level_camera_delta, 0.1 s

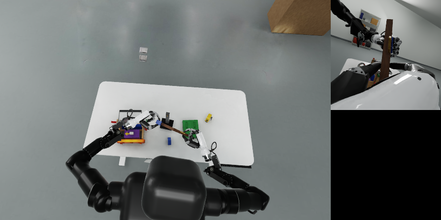R 115 953 280, -95 -15 29, 32 -37 87, 14, tips -19 119 199, -20 161 220, -32 110 174, -53 115 167, -72 125 156. L -27 933 339, 92 -3 -39, 36 -32 88, 21, tips 30 115 189, 33 173 200, 39 126 148, 60 131 142, 82 134 135. Camera 1247, 1 91 41, 100 -1 0

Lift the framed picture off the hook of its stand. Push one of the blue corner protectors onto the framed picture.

R500500500500500500486t500500500i500500500r500500500 L503500498500500499479i500500500m500500500r500500500
